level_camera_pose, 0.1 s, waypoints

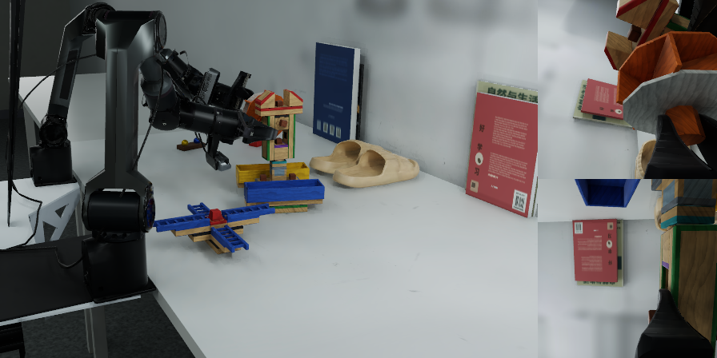R 1 298 1249, 90 26 35, -36 1 93, 31. L -21 275 1358, 77 18 -61, -33 93 -14, 24. Camera 451, 0 30 95, 100 -1 0
R500574562590526535464501593031 L495569590577518439467593486024

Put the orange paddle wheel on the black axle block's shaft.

R500575563590526535463501593000 L495568589577517438467593486000
